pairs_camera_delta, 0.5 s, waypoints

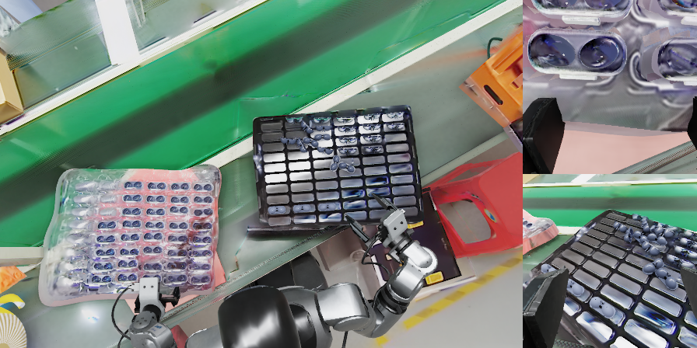R 244 81 868, -61 -65 46, 78 -61 18, 80. L -280 326 1017, 0 -29 96, 100 -5 -2, 79. Camera 1084, -4 -20 -98

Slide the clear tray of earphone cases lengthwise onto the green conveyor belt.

R: position x=+0 y=+0 z=+0 | L: position x=-5 y=+23 z=-3 rotation rx=+0.3 ry=+0.1 rz=-0.3 grip=+1
